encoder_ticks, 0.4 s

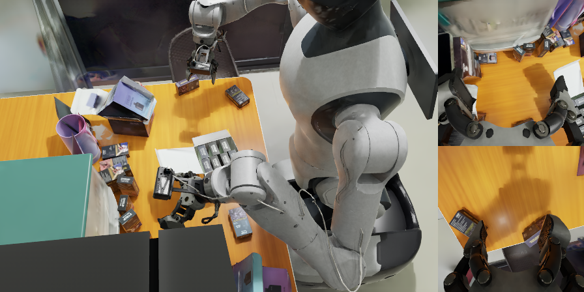R joints -88 -18 88 -113 -25 -50 62, 335 -310 130, 14 40 -91, 96 -27 2, 86. L joints 71 -55 -86 -135 57 22 -80, 455 241 309, 79 -13 -59, -14 -99 2, 121. Camera 353 634 1155, -4 -54 -84, -99 10 -1
1045,1841,3046,762,1761,1473,2755,86,2856,1424,1065,512,2692,2300,1132,121

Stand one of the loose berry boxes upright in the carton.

893,2006,3059,739,1495,1401,2420,86,2856,1424,1065,512,2692,2300,1132,121
